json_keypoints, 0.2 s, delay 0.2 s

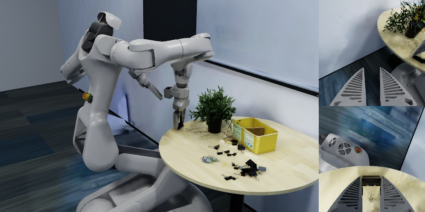R 268 146 28, 6 19 -98, 85 50 15, 51. L 277 394 112, 59 -26 -76, -40 -92 0, 40. Base. Camera -651 -1493 819, 41 84 -34, 90 -44 0
{"right": {"points": [260.4, 122.9, 145.7, 237.4, 127.8, 22.7, 298.4, 163.5, 33.5]}, "left": {"points": [205.7, 424.5, 203.8, 265.2, 366.3, 112.4, 288.8, 421.0, 112.3]}, "base": [0.0, 0.0, 0.000]}

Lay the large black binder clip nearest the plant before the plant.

{"right": {"points": [261.5, 123.5, 144.1, 232.3, 124.7, 19.9, 306.1, 167.9, 33.1]}, "left": {"points": [205.7, 424.6, 203.7, 265.0, 365.9, 112.4, 288.9, 421.2, 112.3]}}
